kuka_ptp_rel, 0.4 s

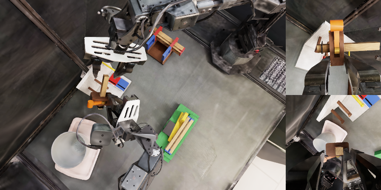R joints -34 11 -18 10 65 98, 269 -14 277, 16 50 -85, -65 -59 -48, 45. L joints 6 13 8 68 70 -151, 229 36 213, 88 -12 -46, 23 -73 64, 24. Camera 97 35 766, 12 -14 -98, -77 -64 0

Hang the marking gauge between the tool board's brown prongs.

R: PTP_REL {A1 0.18, A2 1.23, A3 0.27, A4 0.01, A5 -1.49, A6 -0.06}
R: GRIP(44.3)
L: GRIP(0.0)
